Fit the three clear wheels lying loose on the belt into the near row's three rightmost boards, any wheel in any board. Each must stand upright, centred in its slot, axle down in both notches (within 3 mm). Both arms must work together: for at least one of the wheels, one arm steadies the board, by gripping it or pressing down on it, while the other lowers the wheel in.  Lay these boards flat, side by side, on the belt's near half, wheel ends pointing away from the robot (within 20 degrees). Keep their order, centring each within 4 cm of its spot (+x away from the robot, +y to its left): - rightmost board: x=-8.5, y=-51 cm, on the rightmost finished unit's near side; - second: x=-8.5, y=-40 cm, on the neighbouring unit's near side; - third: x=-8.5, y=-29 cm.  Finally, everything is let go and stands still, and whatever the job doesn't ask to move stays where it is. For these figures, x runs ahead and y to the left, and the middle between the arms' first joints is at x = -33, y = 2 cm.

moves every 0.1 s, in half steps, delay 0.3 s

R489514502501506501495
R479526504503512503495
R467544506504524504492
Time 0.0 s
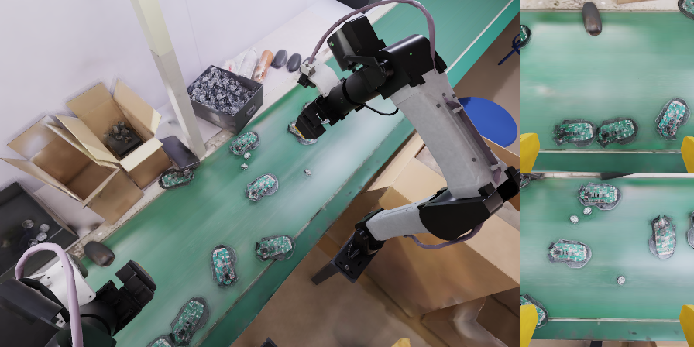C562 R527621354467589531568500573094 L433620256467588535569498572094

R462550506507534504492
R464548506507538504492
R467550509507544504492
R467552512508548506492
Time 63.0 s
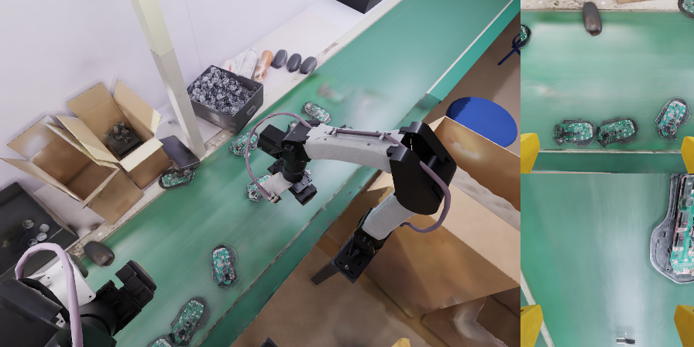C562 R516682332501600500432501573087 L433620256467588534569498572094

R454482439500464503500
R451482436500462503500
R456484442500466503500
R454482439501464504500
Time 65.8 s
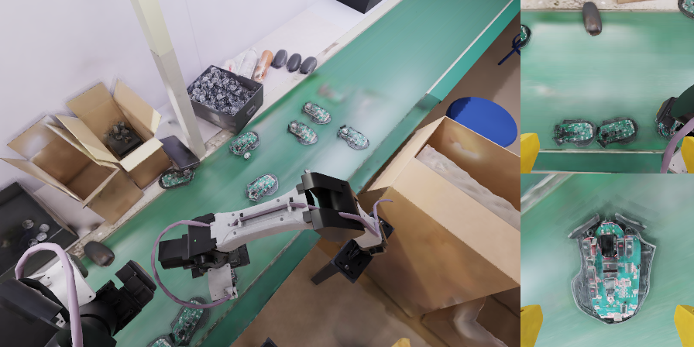C562 R471687282503600501403503475087 L433620256467588534569498572094

R501496483501494504500
R505502485501494501500
R508502485501494499500
R510500485501494499500
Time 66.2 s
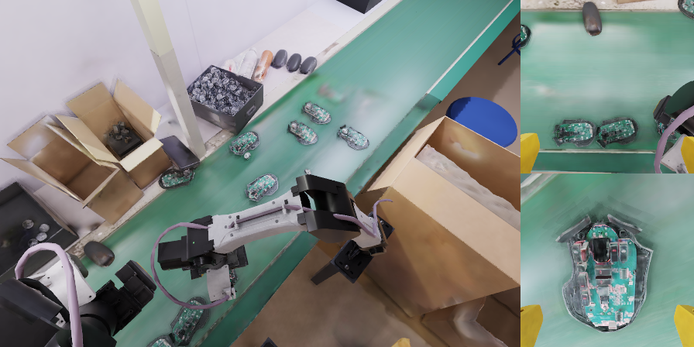C562 R470689282502600501403502475087 L433620256467588534569498572094

R510494485501494501500
R510490485501494501500
R512490486501494501500
R513490485501494499500
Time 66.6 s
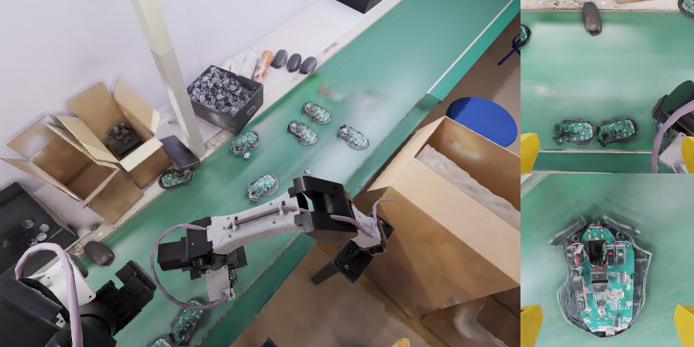C562 R469691282502600501403502475087 L433620256467588534569498572094

R513490485501494499500
R513490485500494500500
R510490485501494501500
R513490485501494499500
R513490485501494499500
R513490485500494500500
R510490485501494501500
R513490485501494499500
R513490485501494499500
R513490485501494501500
R510490485501494501500
R513490485501494499500
R515490486501494499500
R513490485500494500500
R512490486501494501500
R513490485501494499500
R513490485501494499500
R513488485501494499500
R516494479
R519500474
R526508470
R529516470501496499500
R523516475
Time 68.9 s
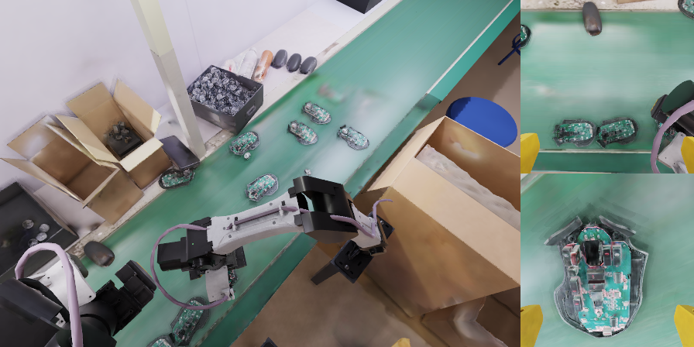C562 R469691281502600501403502474087 L433620256467588534569498572094

R519514482
R517508486
R519510488
R517512489
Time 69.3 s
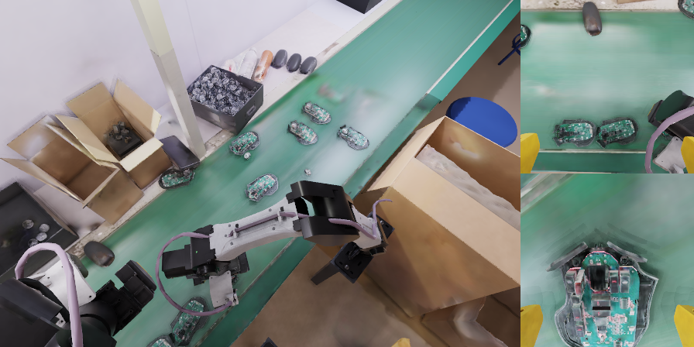C562 R471695279501600501404501473087 L433620256467588534569498572094

R516514488
R517510489
R517508489
R517508489
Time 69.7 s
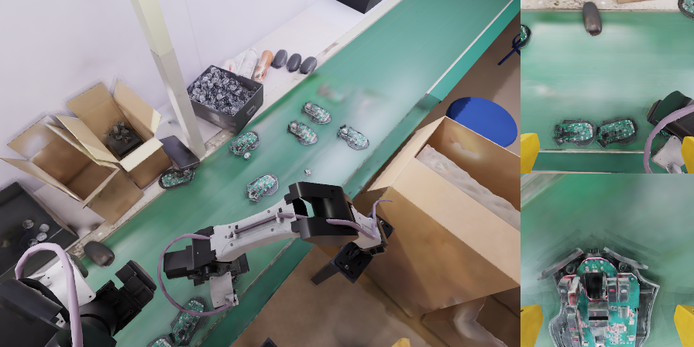C562 R471697279501600501404501474087 L433620256467588534569498572094

R517504489
R517502489
R517502489
R517502489
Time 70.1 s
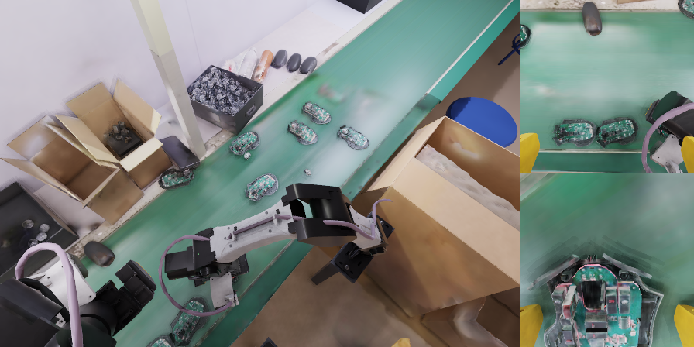C562 R471699279501600501404501474087 L433620256467588534569498572094

R517502489
R517502489
R517502489
R517502489
R517502489
R517502489
R517502489
R517502489
R517502489
R517502489
R517502489
R512498489499498499495 L500500500500500500495
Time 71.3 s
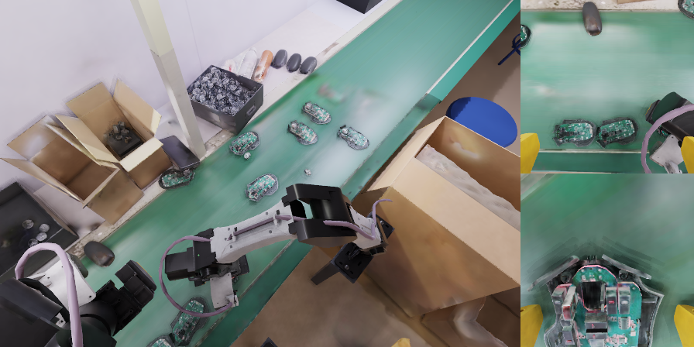C562 R471699279501600501403501474087 L433620256467588534569498572094

R506496489500498500495 L500500500500500500495
R502492487499498501492
R499490487499498501492
R498490489499498501492
R499490490499498501492
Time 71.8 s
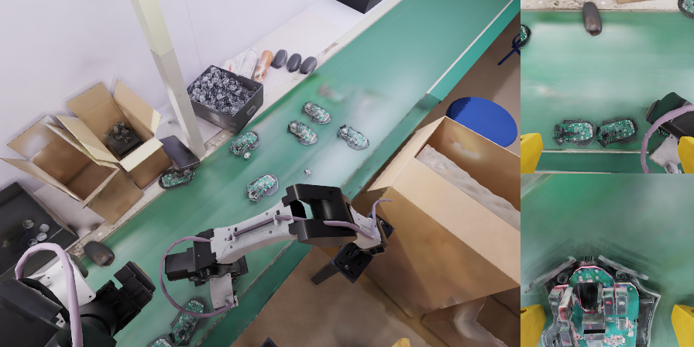C562 R470699278500600501403500474081 L433620256467588534569498572090

R499490490499498501492
R499490490499498501492
R499490490499498501492
R499490490499498501492
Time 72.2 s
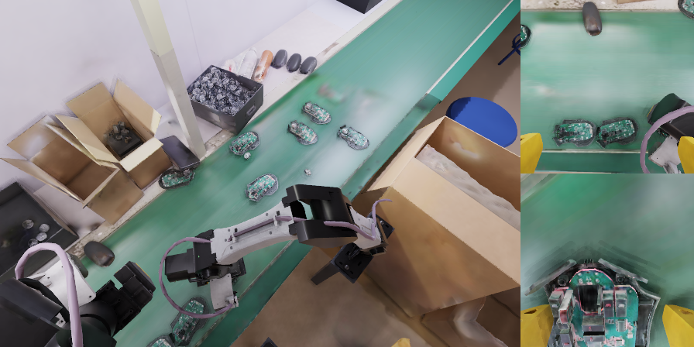C562 R470699278500600501404500474069 L433620256467588534569498572090

R497490491499498501495
R496490490497498503495
R495490491498498504506
R496490490
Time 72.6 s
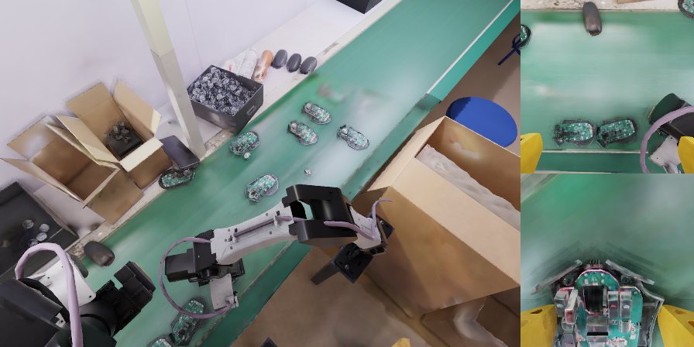C562 R470699278500600502404500474065 L433620256467588534569498572090

R497490491
R497490491
R497490491
R497490491
R497490491
R497490491
R497492491
R497492491
R499492493
R499492493
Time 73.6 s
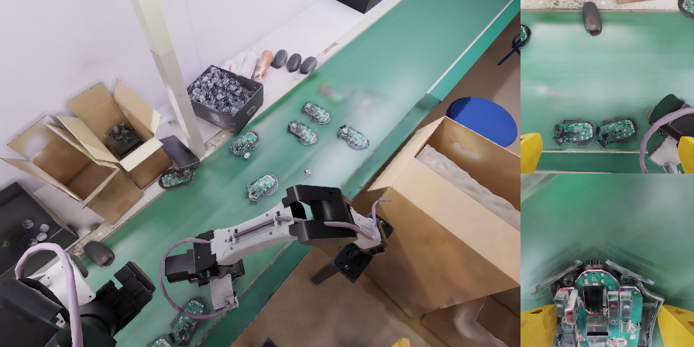C562 R470699278500600502404500473065 L433620256467588534569498572090

R499492493
R499492493
R499492493
R499492493
R497492494
R494470505 L503510497499506499500
R491450511 L506518497497512497500
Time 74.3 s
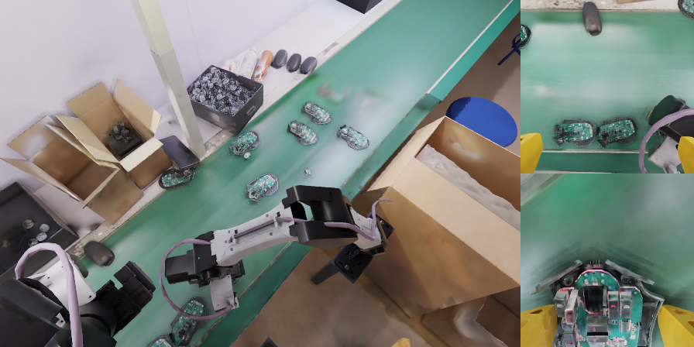C562 R471699276500600501404500472065 L433620256467588534569498572090

R492424518498510504500 L513540493492526494500
R492404527500518508500 L517552489489536491500
R489420527501518510500 L516540491493532493500
R503446544501530510500 L517540492493536496500
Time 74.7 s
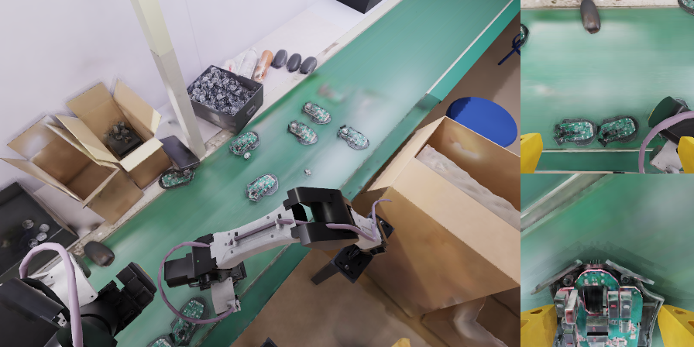C562 R472695276503600501404503472065 L434623256470589534573498569090

R526470566503544506500 L523552489492542494500
R551486586501554501500 L526564487487548493500
R558494591503560500500 L526562487489552494500
R539498565503544500500 L517538492493540498500
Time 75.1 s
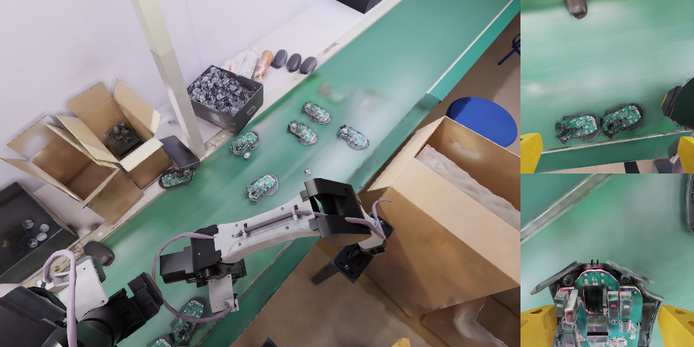C562 R474685278500600500402500481065 L436632254480593532583498556090

R541500563503544500500 L517540492493540498500
R546502569504548502500 L519548491490544498500
R542500562504540499500 L514540492493534498500
R542498565504544502500 L513544490492536500500
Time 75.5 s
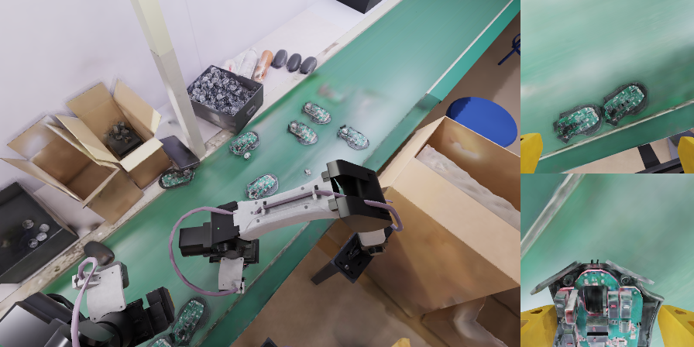C562 R481684287500600500400500503065 L439640252490595528593499537090

R549502569503548500500 L514552489489540500500
R542504562504540499500 L514544489490532498500
R542502565504542499500 L513546488489536500500
R547504568504546499500 L515554486487542501500
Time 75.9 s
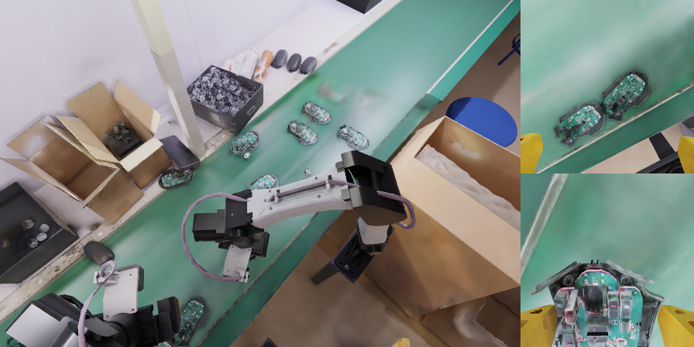C562 R489684295501600500403501524065 L442648250497597525598498520090

R543504561504540499500 L513546488487534501500
R545502562504542502500 L516548488486538502500
R552504567506546500500 L516554488484544504500
R546504558504538499500 L516544488487536501500
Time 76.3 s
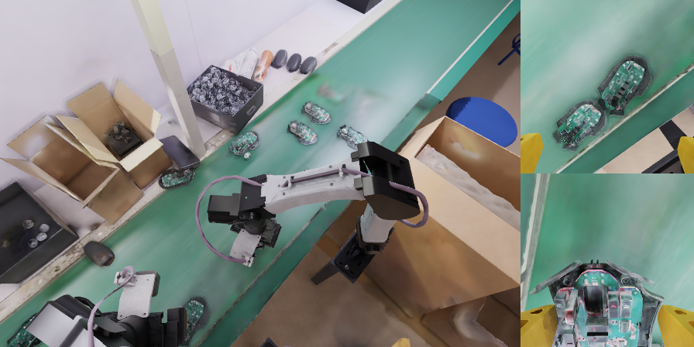C562 R495684303501600500409501543065 L444655248502598519600498504090

R546504561504542499500 L516546485486538502500
R555506567503546497500 L515554486486542505500
R546506558503538497500 L516546488487534504500
R548506559504540499500 L517546486486538505500
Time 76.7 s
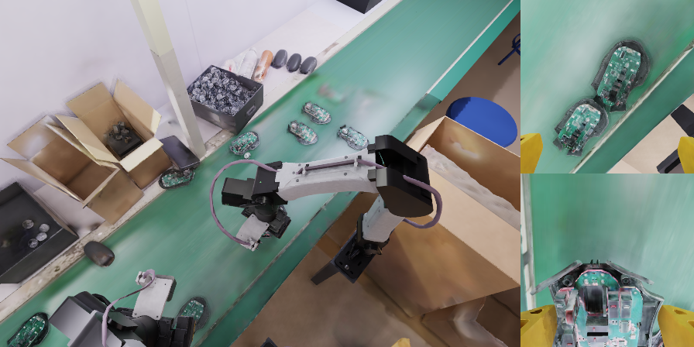C562 R501684309500600500418501558065 L445662247503599513599499487090

R556506563503544497500 L516552485484542507500
R549506552503538497500 L517540486487534504500
R551506554503540497500 L512548486489532505500
R559508560503544497500 L504562493491532508500
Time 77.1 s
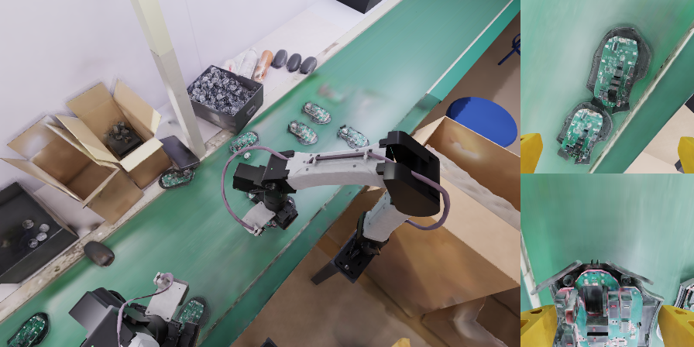C562 R508685318501600499432501573065 L448671245503600506595499469090

R549508552503538497500 L509552492490524504500
R551506554503538497500 L507546493492516500500
R558506558503544497500 L497548500494510500500
R552506550502536496500 L501540499494506497500
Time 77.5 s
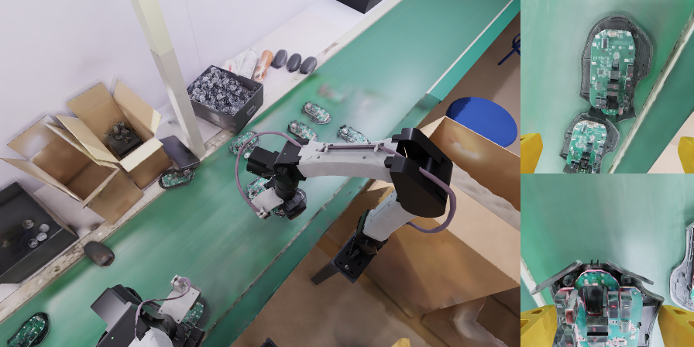C562 R514685326501600499448501585065 L449679244500600502590501456090

R554506551502538496500 L509530495493506496500
R559508557502544496500 L506524497496504498500
R552508547502536496500 L506520497
R555510547502538496500 L507516496497504497500
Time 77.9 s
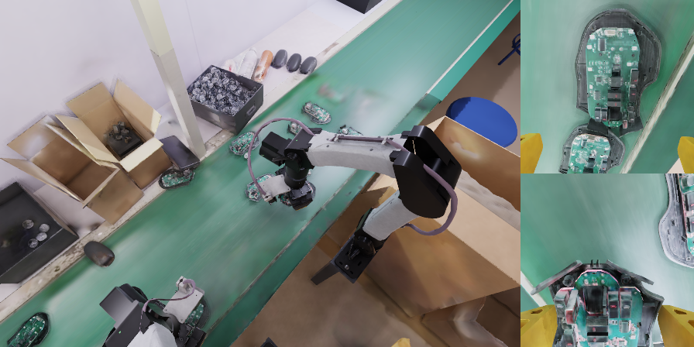C562 R520685333500600499463501593065 L448684245500600501589501454090

R562510554502542496500 L509510497
R552508544502536496500 L509508497
R557510546500538494500 L509508497
R561510553500544494500 L507508496
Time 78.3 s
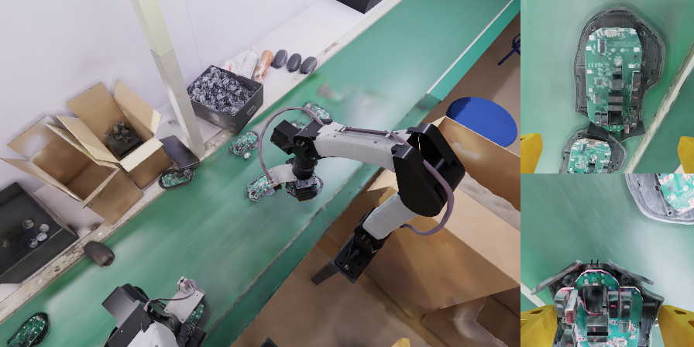C562 R527685341500600499483501599065 L447685245499600501589501454090

R552510547500536494500 L509508497
R551510551500538494500 L509508497
R556508563502544496500 L509508497
R548506557502536496500 L509508497
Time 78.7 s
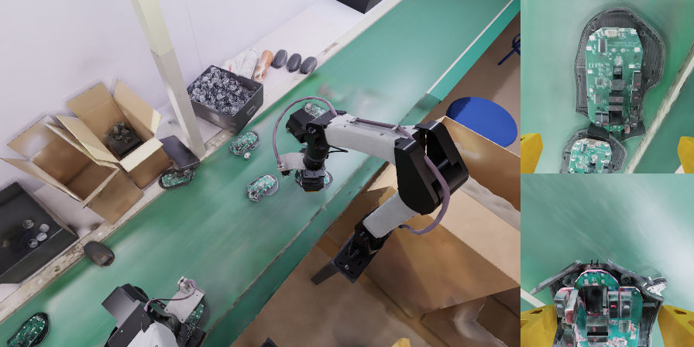C562 R534685347500600498502502600065 L447685245499600501589501454090

R548504559502538496500 L509508497
R555504564502544496500 L506508497
R549504555502538496500 L504506499
R552506555502540496500
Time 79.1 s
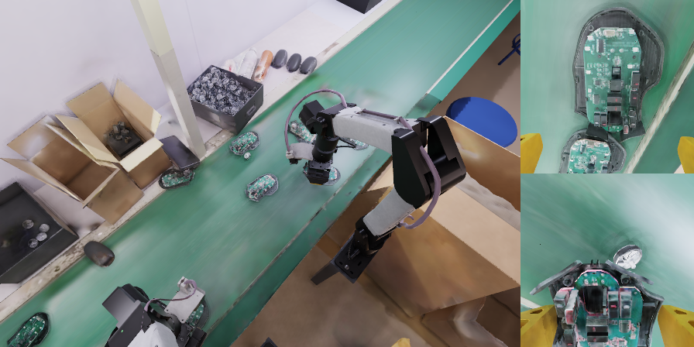C562 R540686354500600497519502598065 L448686245500600500588500453090

R559506563502544496500
R551506554500538497500
R555506555500540497500
R558506558500542497500
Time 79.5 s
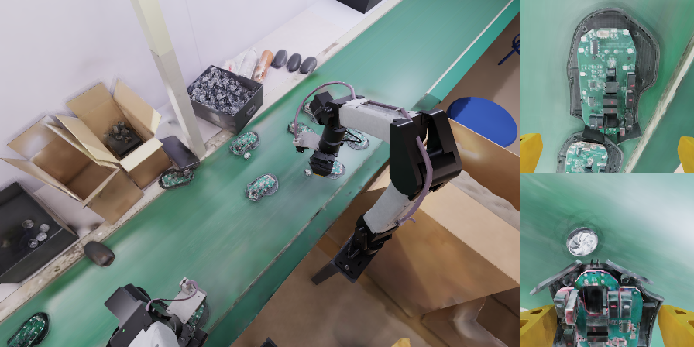C562 R547686362500600498539502592065 L448686244500600500588500453090

R552506550499538496500
R543522539499530496500
R534534536499524496500
R536540535499524496500
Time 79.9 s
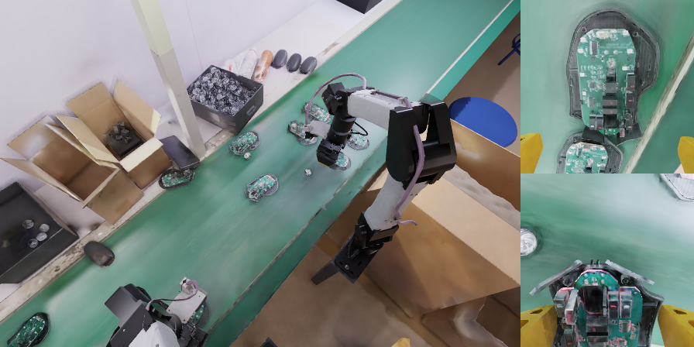C562 R554687370499600498555502583065 L448687244500600500588500453090

R530538529499518496500
R525532523499514496500
R521530519499510496500
R521528519500508497500
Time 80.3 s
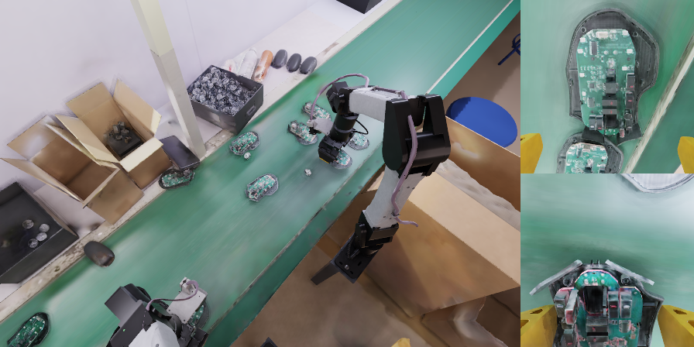C562 R556692374499600497562503579065 L448687244500600500588500453090

R521522516502508496500
R522522512499508496500
R521524508499508496500
R522526506496508496500
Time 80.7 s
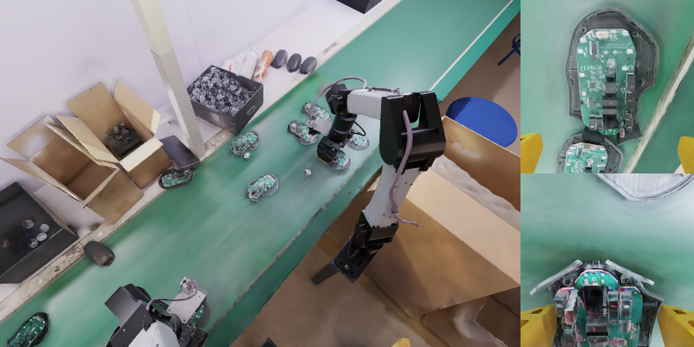C562 R556695376499600498563502578065 L448687244500600500588500453090

R521524505496508496500
R523524504496506496500
R521518505499506496500
R523514504499506496500
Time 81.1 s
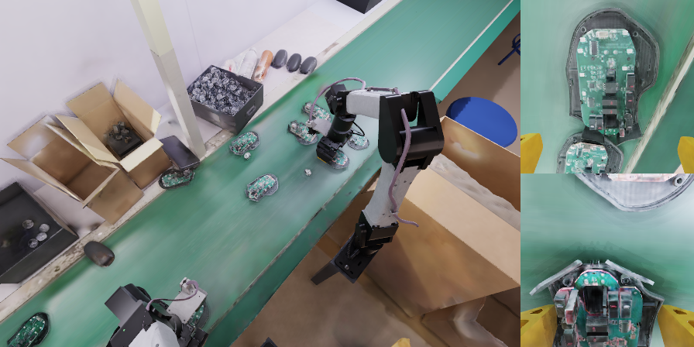C562 R555696376499600498563502578065 L448687244500600500588500453090

R523514501496506496500
R523514501496506496500
R523514501496506496500
R523514501496506496500
